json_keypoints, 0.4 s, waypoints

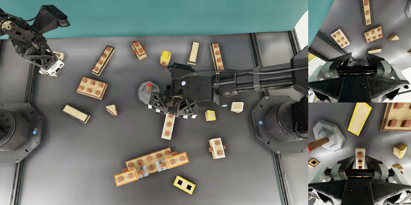R 52 -82 25, -1 0 -100, -26 -97 0, 31. L 182 297 146, 2 -1 -100, -65 -76 -1, 50. Camera -120 -7 704, 29 -2 -96, -3 -100 1
{"right": {"points": [53.9, -81.7, 145.3, 58.8, -57.1, 25.3, 45.8, -105.9, 25.4]}, "left": {"points": [179.7, 297.5, 265.9, 159.4, 270.5, 145.6, 205.0, 323.3, 146.3]}}

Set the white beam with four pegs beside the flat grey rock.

{"right": {"points": [57.1, -83.5, 132.6, 58.4, -74.1, 12.6, 53.6, -93.5, 12.7]}, "left": {"points": [179.2, 296.6, 265.9, 159.0, 269.7, 145.5, 204.7, 322.6, 146.3]}}
